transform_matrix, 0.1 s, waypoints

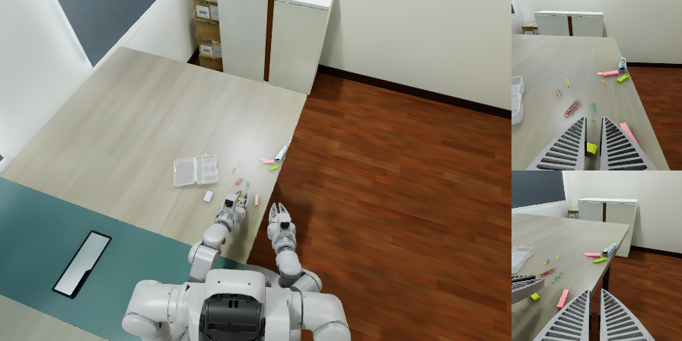R 429 -119 99, 90 10 -43, 10 -99 0, 12. L 502 26 51, 84 -24 -49, -27 -96 2, 21. Camera -126 -36 1244, 53 1 -85, 5 -100 2
right matrix: 0.426 0.104 0.899 0.429 0.042 -0.995 0.096 -0.119 0.904 -0.003 -0.428 0.099; gripper: 0.012
left matrix: 0.480 -0.268 0.835 0.502 -0.117 -0.963 -0.242 0.026 0.869 0.018 -0.494 0.051; gripper: 0.021

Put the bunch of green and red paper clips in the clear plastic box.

right matrix: 0.415 0.075 0.907 0.382 0.034 -0.997 0.067 -0.193 0.909 0.003 -0.417 0.099; gripper: 0.013
left matrix: 0.476 -0.273 0.836 0.507 -0.134 -0.962 -0.238 0.028 0.869 0.001 -0.494 0.049
